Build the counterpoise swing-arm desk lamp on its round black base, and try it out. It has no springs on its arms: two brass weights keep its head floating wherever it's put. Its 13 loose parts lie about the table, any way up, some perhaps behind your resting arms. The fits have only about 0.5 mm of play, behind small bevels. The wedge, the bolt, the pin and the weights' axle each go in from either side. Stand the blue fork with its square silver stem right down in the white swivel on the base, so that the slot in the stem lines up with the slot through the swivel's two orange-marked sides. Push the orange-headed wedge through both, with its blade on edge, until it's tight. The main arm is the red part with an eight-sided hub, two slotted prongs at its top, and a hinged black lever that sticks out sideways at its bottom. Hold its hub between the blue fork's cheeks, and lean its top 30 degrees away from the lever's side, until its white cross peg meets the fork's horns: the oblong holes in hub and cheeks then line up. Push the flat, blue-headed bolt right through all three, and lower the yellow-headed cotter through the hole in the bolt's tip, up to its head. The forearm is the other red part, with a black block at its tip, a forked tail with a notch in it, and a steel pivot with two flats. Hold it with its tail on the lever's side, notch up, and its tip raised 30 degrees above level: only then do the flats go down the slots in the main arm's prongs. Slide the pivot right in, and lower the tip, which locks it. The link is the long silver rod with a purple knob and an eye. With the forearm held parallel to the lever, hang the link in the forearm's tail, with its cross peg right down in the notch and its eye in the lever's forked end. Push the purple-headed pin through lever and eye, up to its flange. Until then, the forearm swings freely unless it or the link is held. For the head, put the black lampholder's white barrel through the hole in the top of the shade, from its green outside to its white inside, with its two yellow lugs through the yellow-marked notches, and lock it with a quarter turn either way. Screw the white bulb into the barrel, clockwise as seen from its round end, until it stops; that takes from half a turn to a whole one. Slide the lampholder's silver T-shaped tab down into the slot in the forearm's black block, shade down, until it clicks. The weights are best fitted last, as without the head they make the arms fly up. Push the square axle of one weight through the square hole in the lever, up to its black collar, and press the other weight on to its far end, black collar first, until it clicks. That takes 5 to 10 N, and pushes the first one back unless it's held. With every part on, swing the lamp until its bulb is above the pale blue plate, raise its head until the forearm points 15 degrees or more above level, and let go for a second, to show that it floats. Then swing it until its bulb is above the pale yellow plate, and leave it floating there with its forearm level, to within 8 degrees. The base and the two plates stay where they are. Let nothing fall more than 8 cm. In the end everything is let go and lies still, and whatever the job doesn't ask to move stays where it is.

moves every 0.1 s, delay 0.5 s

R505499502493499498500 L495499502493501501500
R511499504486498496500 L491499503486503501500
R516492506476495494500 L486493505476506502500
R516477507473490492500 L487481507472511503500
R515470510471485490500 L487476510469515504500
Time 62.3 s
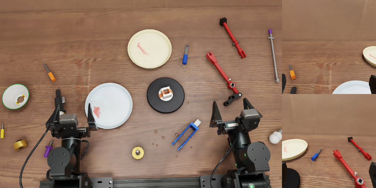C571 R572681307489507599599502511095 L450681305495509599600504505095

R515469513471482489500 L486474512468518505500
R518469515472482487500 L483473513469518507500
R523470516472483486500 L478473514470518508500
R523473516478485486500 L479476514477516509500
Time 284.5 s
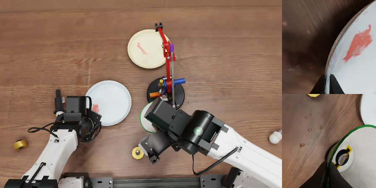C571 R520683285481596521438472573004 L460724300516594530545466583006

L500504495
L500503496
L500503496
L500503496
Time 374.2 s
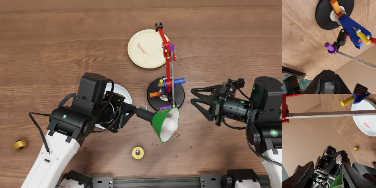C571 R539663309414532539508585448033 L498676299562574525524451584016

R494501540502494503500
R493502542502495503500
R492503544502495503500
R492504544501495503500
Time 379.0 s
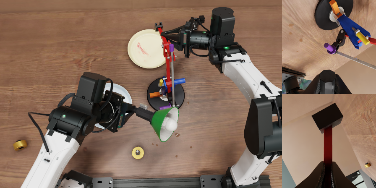C571 R520669359406522528509590457009 L496676301562573527524450583016

L488490550539528506490
L493490543536526506490
L496491538533523505490
L499491534531521504490
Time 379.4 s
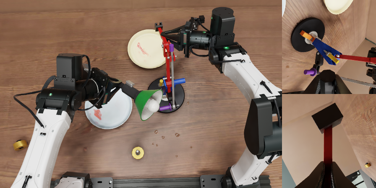C571 R520669359406522528509590457009 L485673325565563542537425556016

L501492532529520504490
L506492534531521504490
L510491537534522504490
L516491540539524505490
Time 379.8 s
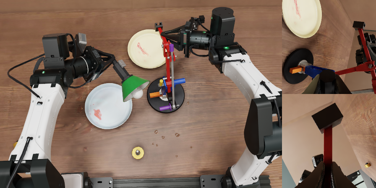C571 R520669359406522528509590457009 L481670343572550548550414514016

L522491541542526505490
L530491540544527505490
L538493536544528505490
L544494527540526505490
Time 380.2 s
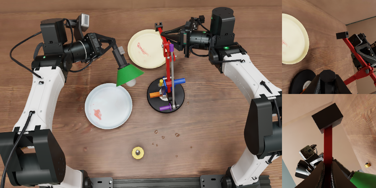C571 R520669359406522528509590457009 L483666356580537547552418475016

L543495521537524505490
L538495516532520504490
L534497513529517504490
L529501510524514503490
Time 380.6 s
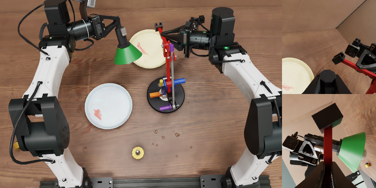C571 R520669359406522528509590457009 L489662373589520540544443430016

L527504509521512502490
L525505507518510502490
L525506506515509502490
L527506504515509502490
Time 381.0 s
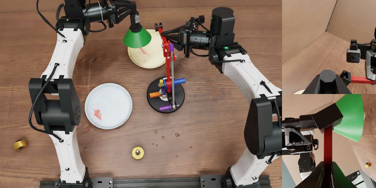C571 R520669359406522528509590457009 L501658381596512525528474408016

L529506503515509502490
L523509497511506502490
L515511492507504501490
L508512489503502501490
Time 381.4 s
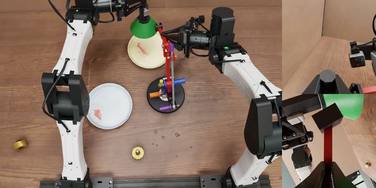C571 R520669359406522527509590457009 L509657384598510517518493402016

L504507486
L503492486503500500490
L503481488506500500490
L503480490504500500490
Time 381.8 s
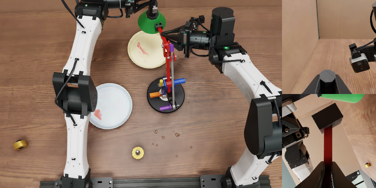C571 R520669359406522527509590457009 L516657385599510512511504401016

L504485492
L504491493
L504492493
L503492495
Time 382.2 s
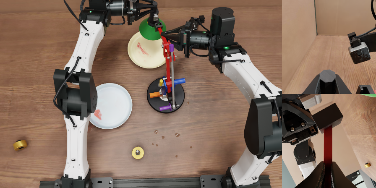C571 R520669359406522527509590457009 L516664383599510511511503401016

L502493497
L500496499
hold
L499504502
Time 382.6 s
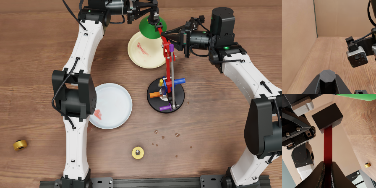C571 R520669359406522527509590457009 L517661382599510511510504401016

L500504502
L500503501
L500502501
L500502501
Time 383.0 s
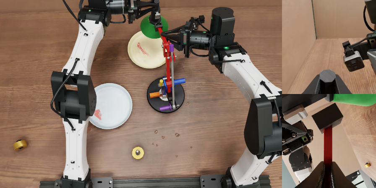C571 R520669359406522527509590457009 L517658381599510510510505401016

hold
hold
L500500498501501500490
L500500495502502499490
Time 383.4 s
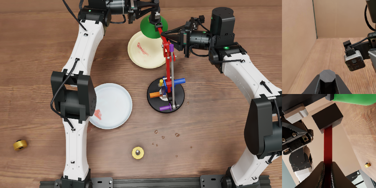C571 R520669359406522527509590457009 L517659381599510511511506401016

L500499494502502499490
L501498492501503499490
L500493492501503499490
L500489492502503499490
L500489493502503499490
L501490493501503499490
L500491494
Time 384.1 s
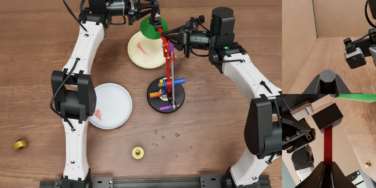C571 R520669359406522527509590457009 L517661381599510511511506401016

L500490494501502499490
L500491495
L501492496
L501496497
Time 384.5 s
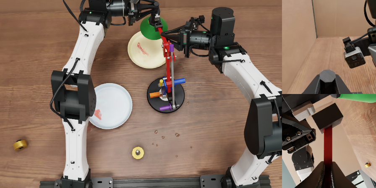C571 R520669359406522527509590457009 L517661380599510511510507401016

hold
L501505501
L501505501
L500504501
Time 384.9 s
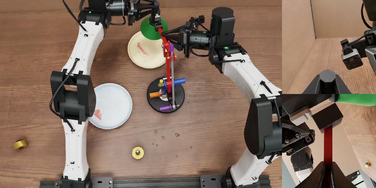C571 R520669359406522527509590457009 L517658379599509509509508401016

L500504501
L500503501
L500502501
L500502501
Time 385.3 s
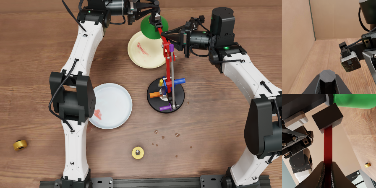C571 R520669359406522527509590457009 L517658379599509509508508401016

L500502501
hold
L501503501
L502503500
L501503500
L501502500
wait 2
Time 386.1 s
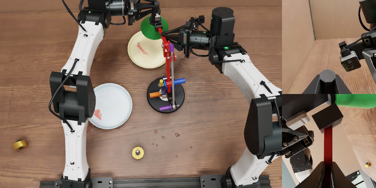C571 R520669359406522527509590457009 L517658379599509509508508401016

hold
L499499501
L499498500
L499498500
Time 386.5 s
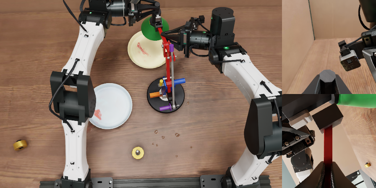C571 R520669359406522527509590457009 L518659378599509509508507401016

L498498500
L499498500
L499498500
L499497500
L498497500
L499497500
L499497500
L499497500
L499497500
L499498500
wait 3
L500500499
L501500498500501499490
L501501497
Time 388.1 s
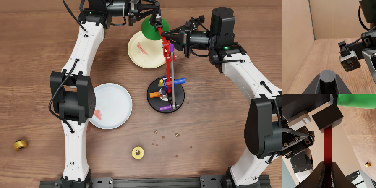C571 R520669359406522527509590457009 L518659378599509509508508401016

L501501496
L501501495
L502500494
L502499493
L502499493
L503500495
L503500497
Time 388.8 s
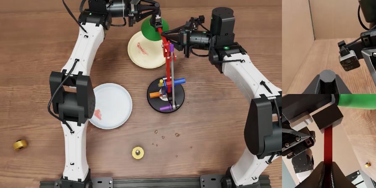C571 R520669359406522527509590457009 L518659378599509509508508401016

L503501498
L503501498
L503501498
L503501498
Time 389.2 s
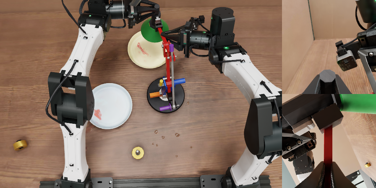C571 R520669359406522527509590457009 L517659376599509509508508401016

L503501498
L502500499
hold
hold
hold
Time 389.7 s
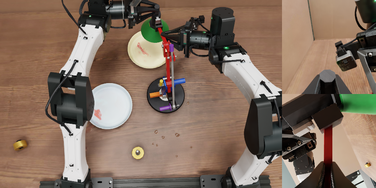C571 R520669359406522527509590457009 L518659376599508509508508401016

L499501500
L498502500
L497503501500499500490
L495504501
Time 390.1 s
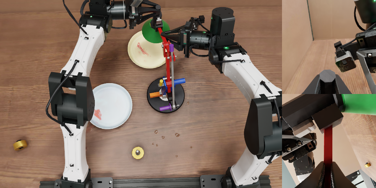C571 R520669359406522527509590457009 L518659376599508508508507401016

L496507501
L496507502
L496505502
L496505502
L496505502
L496504502
L497504502
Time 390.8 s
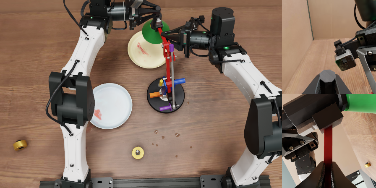C571 R520669359406522527509590457009 L518660375599508508508508401016

L498504501
L499504501
L499503501
hold
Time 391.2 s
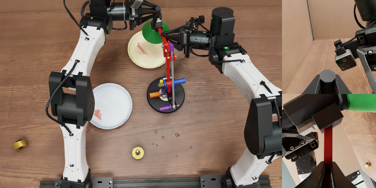C571 R520669359406522527509590457009 L518660375599508508508508401016

hold
L499505501
L499509501
L499511501
L499512502499499501490
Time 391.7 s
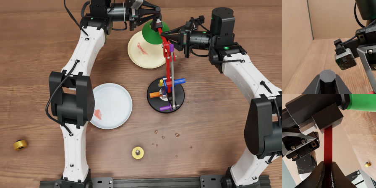C571 R520669359406522527508590457009 L518661375599508509508508401016

R499489500506499501493 L498524504495498502490
R498478500511497502493 L498536507491497503490
R497471500513496503493 L500541508490496505490
R497465501516496503493 L502544507491497506490
R497462501517496503493 L500541507493498503490
R497458501519496503493 L497538508494498499490
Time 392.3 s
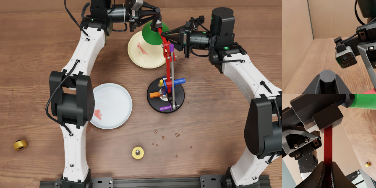C571 R520669359406522527508590457009 L518663375599508509508508401016

R497459501518496503493 L497540508489498499490
R497459499516495504492 L498542507483498500490
R498471499510497503492 L501535506485499502490
R500482500505499501492 L504527504489499505490
